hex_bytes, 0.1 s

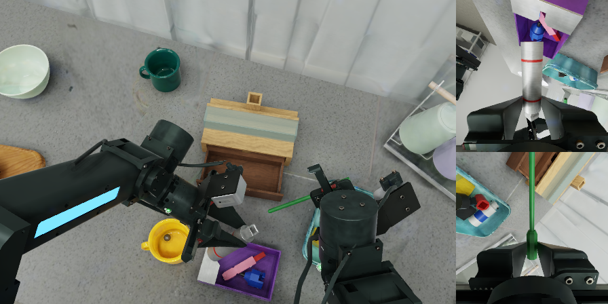R 175 587 184, 20 64 74, -48 -59 65, 16. L 21 622 117, 80 46 -38, 20 39 90, 28. Camera 780, 0 92 39, 100 0 0

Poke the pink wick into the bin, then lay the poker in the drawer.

87582687488083B84CFFF82B7E67A877A7B3827FFF
